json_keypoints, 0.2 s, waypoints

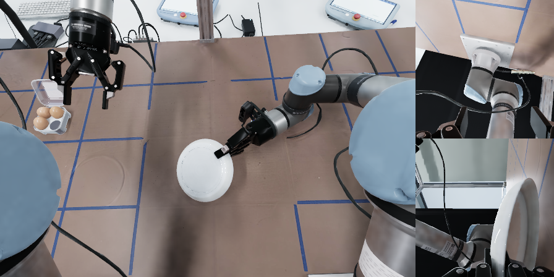R 431 -21 130, -51 86 6, -3 5 -100, 14. L 481 255 325, -85 16 -50, -3 -97 -26, 70. Camera 223 -15 694, 42 4 -91, -2 -100 -5
{"right": {"points": [491.5, -124.5, 122.4, 431.3, -22.3, 147.2, 430.1, -20.4, 112.9]}, "left": {"points": [583.2, 235.8, 385.0, 479.8, 212.2, 313.1, 482.9, 298.7, 336.1]}}

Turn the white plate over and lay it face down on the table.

{"right": {"points": [489.6, -124.4, 115.1, 428.9, -21.8, 132.0, 428.5, -20.8, 112.1]}, "left": {"points": [583.6, 237.0, 384.3, 479.8, 212.6, 313.2, 482.7, 299.6, 336.0]}}
